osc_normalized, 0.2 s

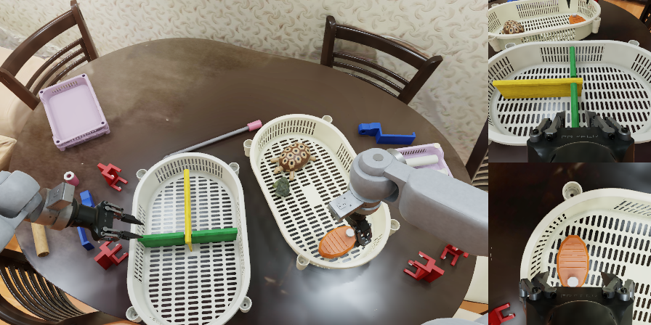R 340 -383 92, 0 -1 -100, 97 23 0, 87. L 488 113 130, -15 -68 -72, -98 22 0, 33. Camera 66 -25 1026, 50 -16 -85, -30 -95 0

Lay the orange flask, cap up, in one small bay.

[-0.004, -0.001, -0.047, 0.000, 0.000, 0.000, -0.71, 0.000, 0.000, 0.000, 0.000, 0.000, 0.000, 0.35]
